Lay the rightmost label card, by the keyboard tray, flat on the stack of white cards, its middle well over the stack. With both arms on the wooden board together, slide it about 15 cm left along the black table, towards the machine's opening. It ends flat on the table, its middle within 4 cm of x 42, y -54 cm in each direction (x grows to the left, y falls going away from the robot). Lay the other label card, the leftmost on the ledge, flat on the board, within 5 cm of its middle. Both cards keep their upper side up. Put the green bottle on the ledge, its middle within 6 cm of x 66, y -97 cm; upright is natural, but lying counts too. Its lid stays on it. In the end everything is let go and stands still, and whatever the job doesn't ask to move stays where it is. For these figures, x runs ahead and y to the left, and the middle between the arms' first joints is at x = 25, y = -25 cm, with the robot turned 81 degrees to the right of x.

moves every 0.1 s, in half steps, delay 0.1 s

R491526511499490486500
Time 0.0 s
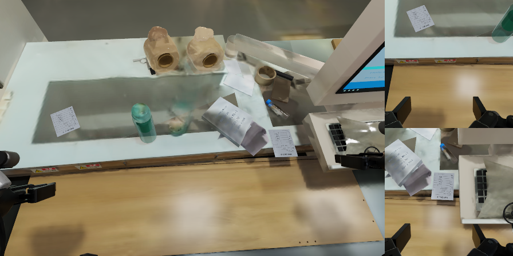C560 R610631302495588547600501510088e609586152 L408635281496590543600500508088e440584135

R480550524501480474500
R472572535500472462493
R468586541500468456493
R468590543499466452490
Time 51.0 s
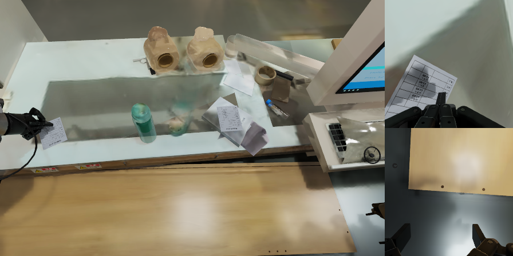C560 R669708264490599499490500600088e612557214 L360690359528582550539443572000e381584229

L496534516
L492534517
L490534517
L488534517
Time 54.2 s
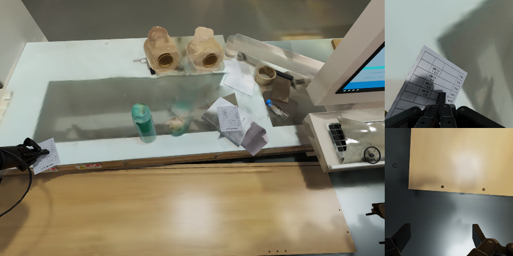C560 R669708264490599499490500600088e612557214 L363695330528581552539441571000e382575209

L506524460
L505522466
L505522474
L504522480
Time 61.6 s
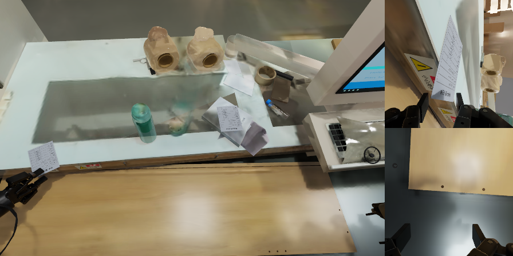C560 R669708264490599499490500600088e612557214 L367696309547536581518407531044e364607163

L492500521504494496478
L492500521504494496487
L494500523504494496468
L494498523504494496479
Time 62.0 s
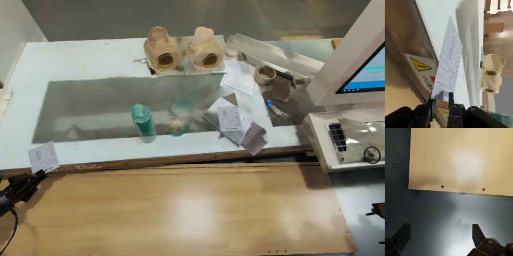C560 R669708264490599499490500600088e612557214 L367696309547536581518407531020e364607163

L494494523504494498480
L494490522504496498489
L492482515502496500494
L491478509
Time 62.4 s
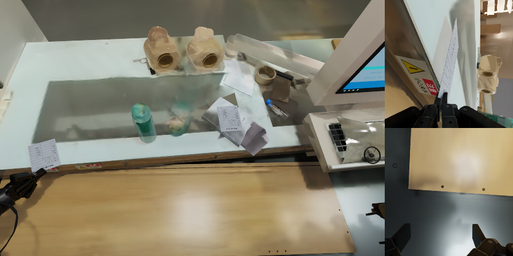C560 R669708264490599499490500600088e612557214 L367694311547534582517406529004e363608163

L489464507
L490452501
L490428495
L493410487
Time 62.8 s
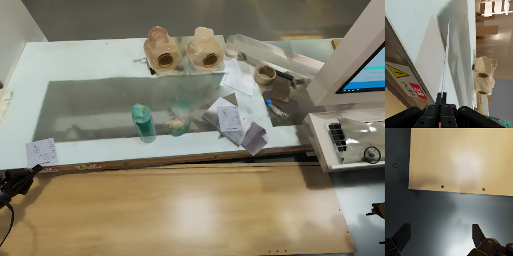C560 R669708264490599499490500600088e612557214 L366687313546532583516405528002e364606162

L500434484
L504466482494500499499
L508496485494500499499
L509506491
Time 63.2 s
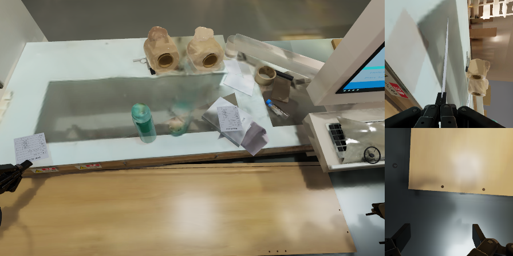C560 R669708264490599499490500600088e612557214 L364677313544533584516405528001e369601160

L507506495
L505504494
L502504496
L500504496
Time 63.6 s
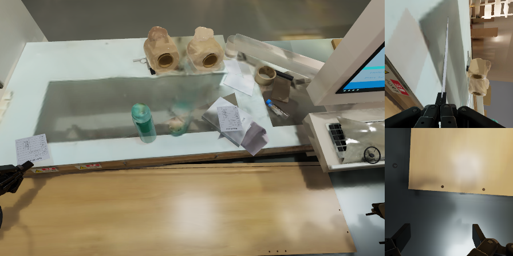C560 R669708264490599499490500600088e612557214 L365677312544533583515406529001e369600160

hold
hold
hold
hold
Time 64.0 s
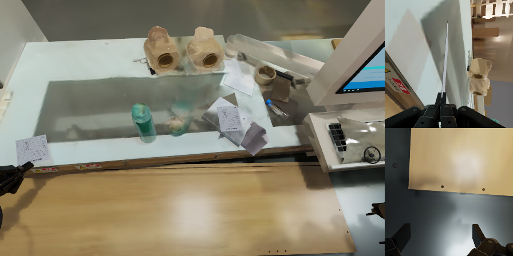C560 R669708264490599499490500600088e612557214 L365677312545534583516406530001e370599160

hold
hold
L526502482498512502499
L550504465495522506499
L565508452493530507499
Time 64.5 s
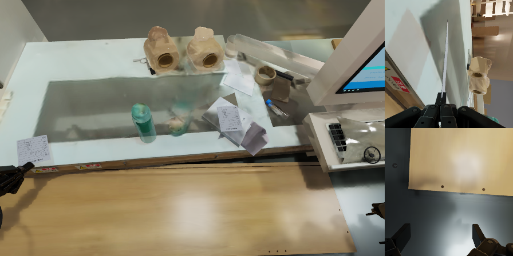C560 R669708264490599499490500600088e612557214 L366677311546534582515406530001e370599160

L572512443491534513499
L578512437491536513499
L576512439490536515499
L578514439490536515499
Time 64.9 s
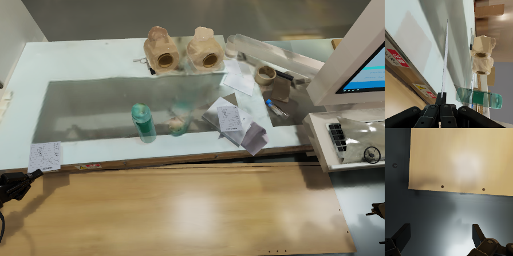C560 R669708264490599499490500600088e612557214 L378678303559536572522407529001e374593160

L578514439490536515499
L576514443490536515499
L578516445492536515499
L582518446492538515499
